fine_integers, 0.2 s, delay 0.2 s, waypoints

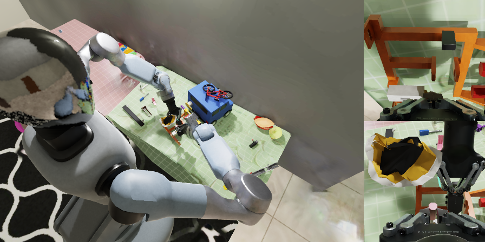R 427 40 108, 12 70 -71, 98 -18 -2, 11. L 464 39 57, -18 -65 -74, 98 -21 -5, 0. Camera -15 -393 1122, 41 36 -84, 67 -75 0
42678,3956,10809,-19428,-15984,-7831,1139,46398,3944,5733,20020,16434,-8236,0

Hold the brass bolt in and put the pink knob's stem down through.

42653,3983,10374,-19562,-16130,-7771,0,46354,3961,5638,20016,16462,-8220,0
